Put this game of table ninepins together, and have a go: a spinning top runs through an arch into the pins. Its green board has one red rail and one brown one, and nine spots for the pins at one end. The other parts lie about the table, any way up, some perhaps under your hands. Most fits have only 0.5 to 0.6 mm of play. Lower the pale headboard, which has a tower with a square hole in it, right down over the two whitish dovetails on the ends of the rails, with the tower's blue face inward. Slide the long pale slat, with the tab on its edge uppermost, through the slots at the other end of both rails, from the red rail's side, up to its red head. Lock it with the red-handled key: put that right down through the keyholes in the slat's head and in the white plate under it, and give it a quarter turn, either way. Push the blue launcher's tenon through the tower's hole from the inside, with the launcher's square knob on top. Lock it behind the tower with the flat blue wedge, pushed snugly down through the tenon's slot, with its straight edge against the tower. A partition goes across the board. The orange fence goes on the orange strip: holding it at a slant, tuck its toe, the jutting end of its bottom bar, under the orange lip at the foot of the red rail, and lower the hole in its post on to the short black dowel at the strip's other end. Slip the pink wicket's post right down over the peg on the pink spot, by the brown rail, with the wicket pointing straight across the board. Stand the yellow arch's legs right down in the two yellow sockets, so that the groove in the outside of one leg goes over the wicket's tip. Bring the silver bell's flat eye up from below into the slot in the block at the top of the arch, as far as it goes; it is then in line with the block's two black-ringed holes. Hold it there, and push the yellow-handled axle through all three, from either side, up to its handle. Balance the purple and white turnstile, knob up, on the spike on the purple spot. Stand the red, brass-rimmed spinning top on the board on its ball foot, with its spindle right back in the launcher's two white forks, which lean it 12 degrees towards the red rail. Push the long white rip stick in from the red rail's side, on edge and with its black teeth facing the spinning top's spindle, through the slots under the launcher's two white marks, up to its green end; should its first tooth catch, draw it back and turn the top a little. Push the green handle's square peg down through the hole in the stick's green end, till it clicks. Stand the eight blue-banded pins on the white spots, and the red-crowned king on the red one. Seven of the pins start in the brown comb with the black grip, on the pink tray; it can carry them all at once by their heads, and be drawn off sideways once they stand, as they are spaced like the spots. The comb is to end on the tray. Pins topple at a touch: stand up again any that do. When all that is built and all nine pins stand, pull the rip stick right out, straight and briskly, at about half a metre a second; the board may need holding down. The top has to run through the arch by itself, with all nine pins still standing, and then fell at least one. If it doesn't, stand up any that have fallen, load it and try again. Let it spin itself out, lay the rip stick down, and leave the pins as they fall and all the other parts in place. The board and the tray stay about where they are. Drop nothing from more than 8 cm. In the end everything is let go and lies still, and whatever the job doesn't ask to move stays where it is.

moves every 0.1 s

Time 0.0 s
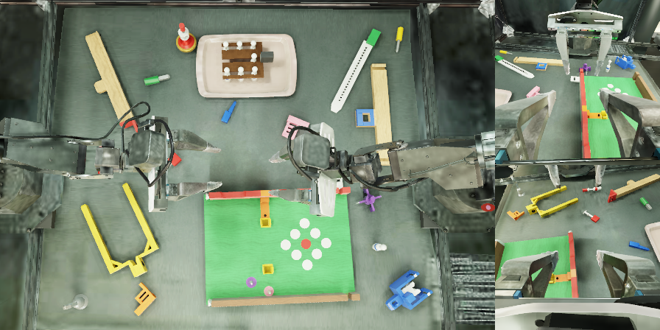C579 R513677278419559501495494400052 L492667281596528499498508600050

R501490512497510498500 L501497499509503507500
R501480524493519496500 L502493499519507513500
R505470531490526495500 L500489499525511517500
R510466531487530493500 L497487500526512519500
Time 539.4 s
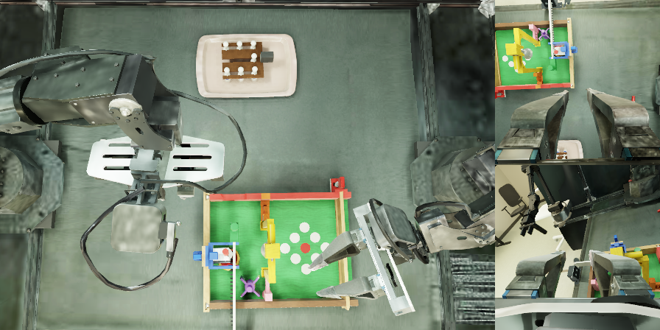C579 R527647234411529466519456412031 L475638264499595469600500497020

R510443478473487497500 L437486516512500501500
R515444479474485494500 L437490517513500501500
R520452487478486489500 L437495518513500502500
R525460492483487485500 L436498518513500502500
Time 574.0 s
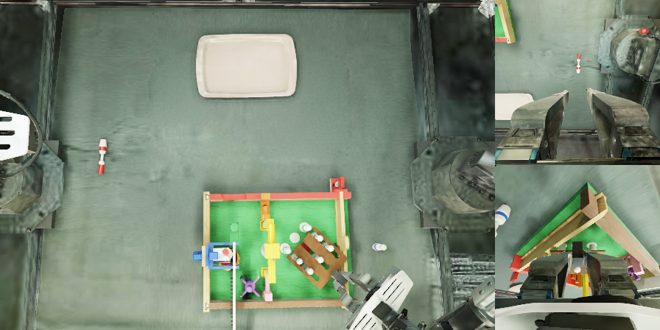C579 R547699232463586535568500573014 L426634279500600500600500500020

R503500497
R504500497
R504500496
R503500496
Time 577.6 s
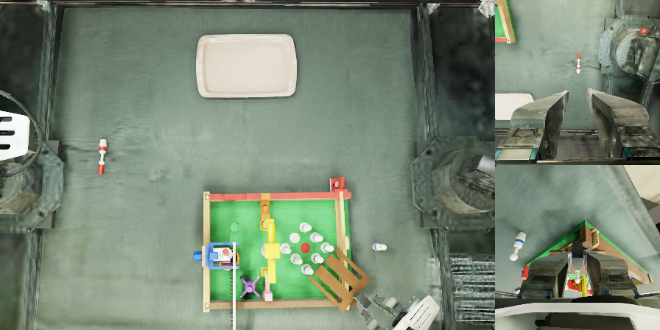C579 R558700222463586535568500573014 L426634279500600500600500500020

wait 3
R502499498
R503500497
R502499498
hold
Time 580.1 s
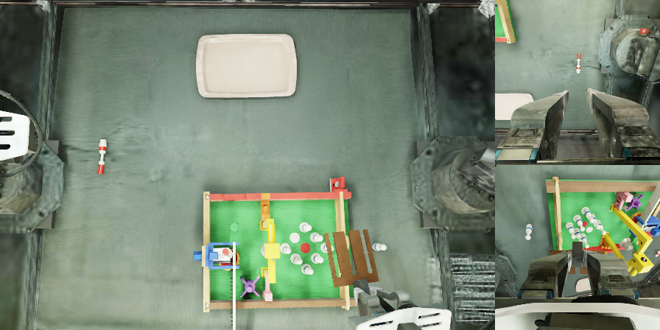C579 R549670231474591533597525506014 L426634279500600500600500500020

R487487514491521506490
R488487514492521505490
R489488515492521505490
R489489515492521506490
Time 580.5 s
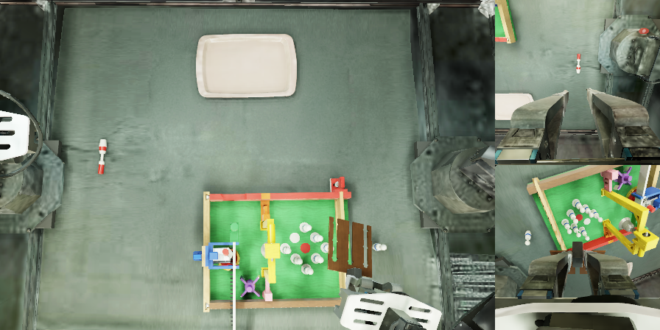C579 R545667235478592532593530479014 L426634279500600500600500500020

R489489515492521506490
R488489515492521506490
R488489515492521506490
R489490516492522506490
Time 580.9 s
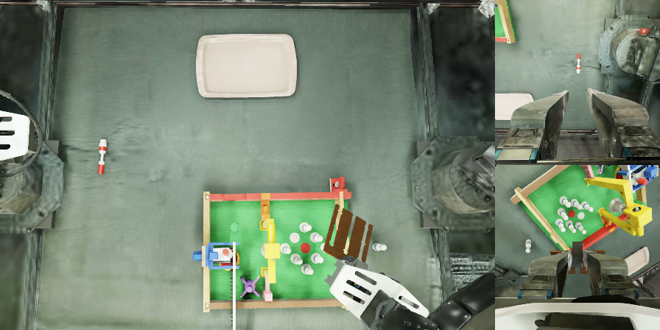C579 R542665240480593530582532453014 L426634279500600500600500500020

R489490515492521506490
R489491516492521505490
R489490516492521506490
R489491516493522506490
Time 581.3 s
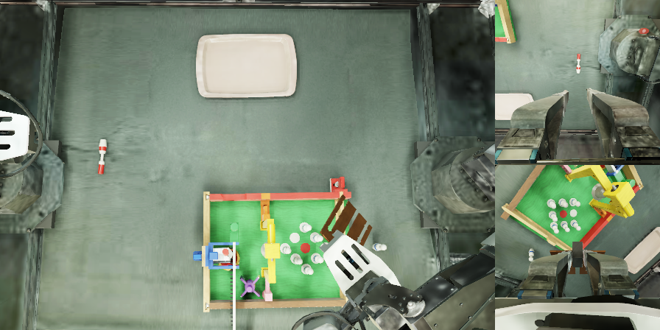C579 R539663245483595527565532431014 L426634279500600500600500500020

R489490516493522506490
R489491516493521506490
R489492516493521506490
R489491517493521506490
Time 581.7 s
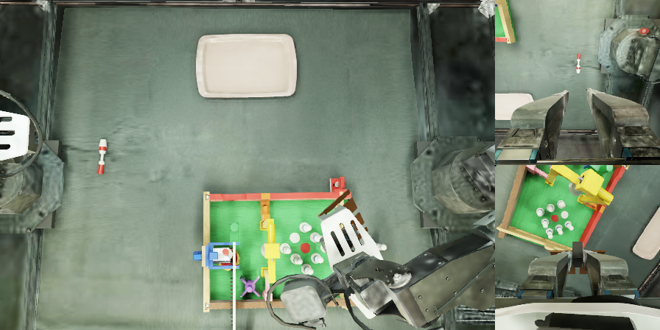C579 R535662251485596525543529415014 L426634279500600500600500500020

R490491517492521506490
R490491517492522507490
R490492517493522507490
R490492517493521506490
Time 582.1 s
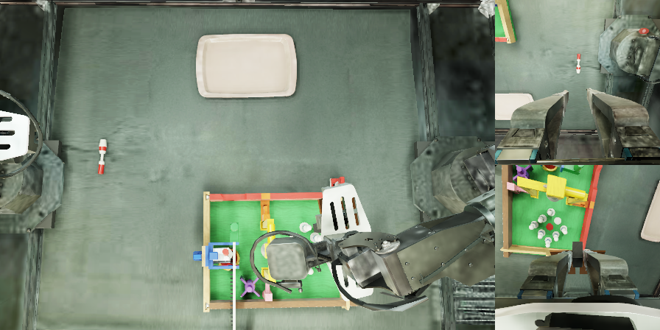C579 R533660256486597521517524404014 L426634279500600500600500500020

R490492517493521506490
R490492518493522506490
R490492518494521507490
R490493518494521507490
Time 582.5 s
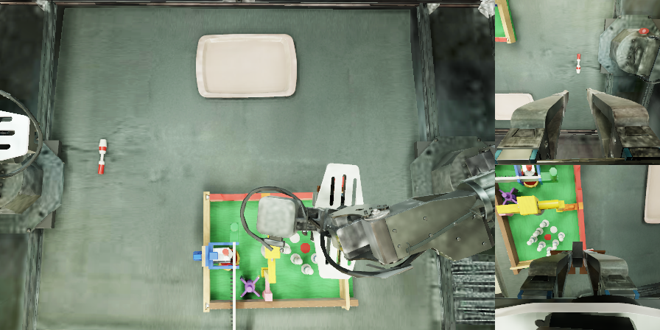C579 R530660262487597518490517402014 L426634279500600500600500500020

R490493519494521506490
R491493519493522506490
R491493519493522506490
R490497519494522505490
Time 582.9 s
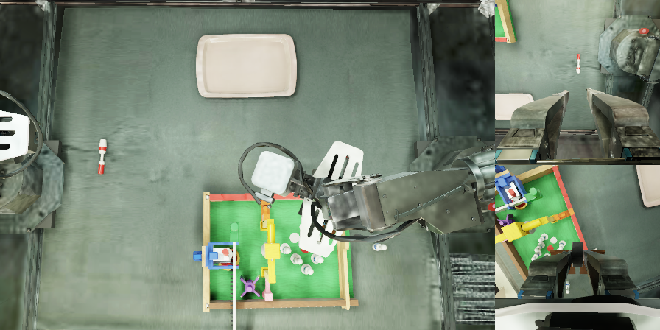C579 R527659268487598515463509407014 L426634279500600500600500500020

R489501519495521504490
R489502519494521504490
R490500520494521505490
R491499521494522505490
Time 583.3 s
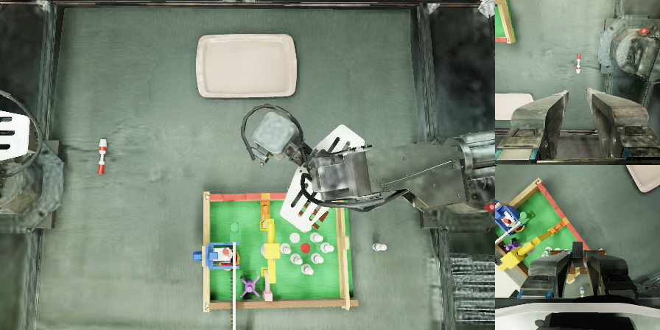C579 R525659274487598512440502420014 L426634279500600500600500500020

R491498521494522505490
R491498520494521505490
R491498521494521505490
R491498521494521505490
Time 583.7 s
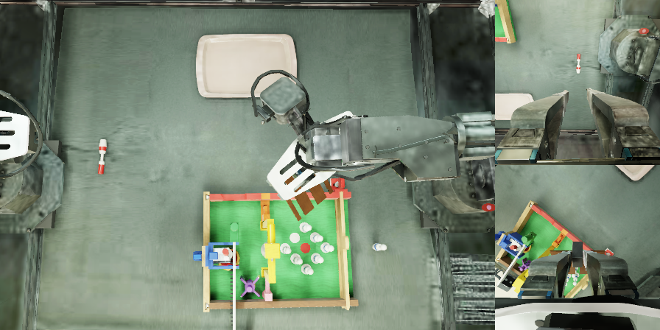C579 R522659280485599508421494439014 L426634279500600500600500500020

R491498522494522505490
R492499522494522505490
R492500523494521505490
R492500523494521505490
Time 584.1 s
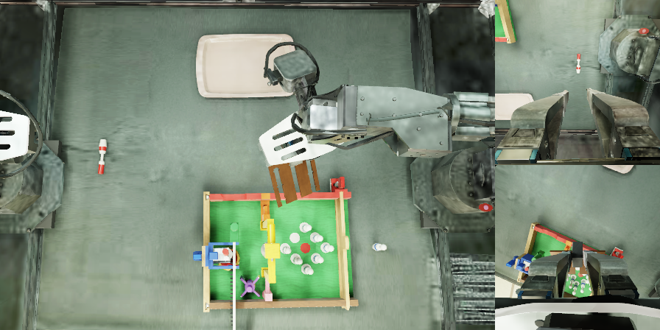C579 R520660287483598505408486463014 L426634279500600500600500500020

R493500523494521505490
R493500523494521505490
R493500523494521505490
R494501524494521505490
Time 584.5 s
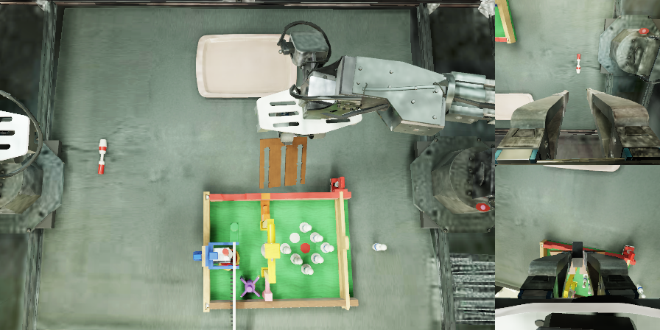C579 R518660294480598503402481490014 L426634279500600500600500500020

R493501524494521505490
R496506524493522504490
R499510523493521502490
R499510525493521503490
